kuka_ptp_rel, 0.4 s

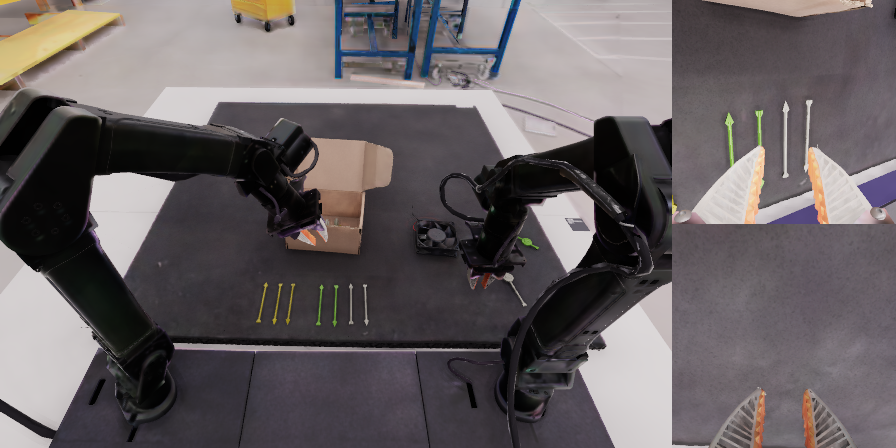R joints 5 87 42 -49 0 -3, 213 -282 57, -5 0 -100, 6 -100 0, 20. L joints -35 90 58 -35 18 -40, 260 36 133, 12 -47 -87, -4 -88 47, 21. Camera -220 2 629, 72 0 -69, 0 -100 0

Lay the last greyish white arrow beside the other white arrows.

R: PTP_REL {A1 -9.48, A2 2.28, A3 2.61, A4 -0.37, A5 -0.07, A6 -10.42}
R: GRIP(20.4)
L: PTP_REL {A1 0.08, A2 -6.52, A3 -8.09, A4 6.16, A5 3.95, A6 -3.42}
L: GRIP(22.1)
